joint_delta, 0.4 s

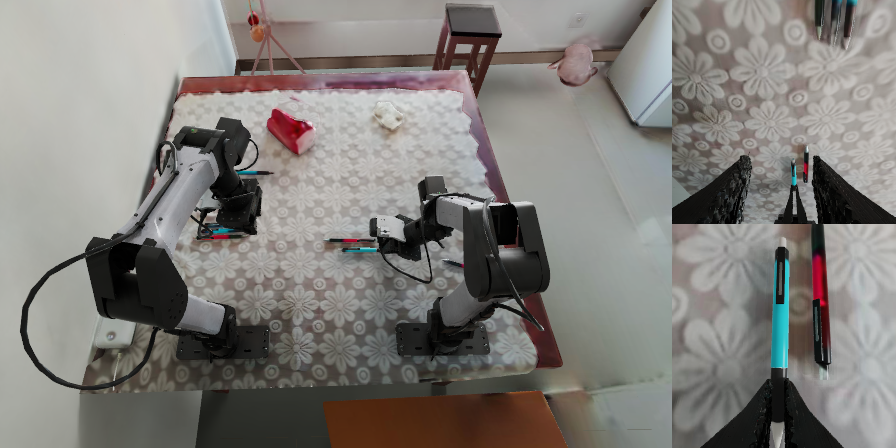R joints 3 87 36 -34 -36 -84, 219 -129 15, 4 58 -81, 100 -3 3, 10. L joints -12 80 71 -80 10 -96, 219 168 157, -3 -17 -99, 99 -11 -1, 43. Camera -191 -9 870, 49 0 -87, -1 -100 -1

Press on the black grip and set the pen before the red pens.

R503499500482501503490 L500500500500500500501
